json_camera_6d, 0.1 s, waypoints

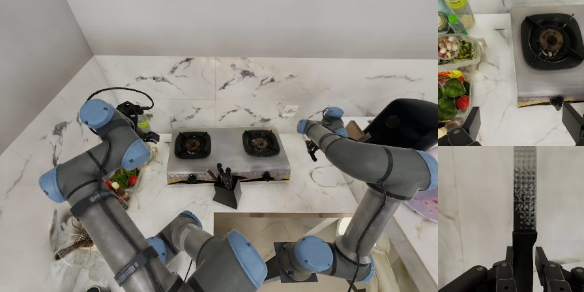R 591 34 1161, -2 67 74, 100 1 2, 26. L -306 -17 752, 0 21 98, 100 -1 0, 88. Camera 992, 2 -64 -77
{"right": {"position": [0.591, 0.034, 1.161], "rotation": [-0.009, -0.738, 0.675, 1.000, 0.010, 0.024], "gripper": 0.026}, "left": {"position": [-0.306, -0.017, 0.752], "rotation": [-0.009, -0.978, 0.206, 1.000, -0.009, 0.003], "gripper": 0.088}}

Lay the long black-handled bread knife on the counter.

{"right": {"position": [0.593, 0.079, 1.222], "rotation": [-0.024, -0.764, 0.644, 0.999, -0.004, 0.032], "gripper": 0.004}, "left": {"position": [-0.306, -0.017, 0.752], "rotation": [-0.009, -0.978, 0.206, 1.000, -0.009, 0.003], "gripper": 0.088}}
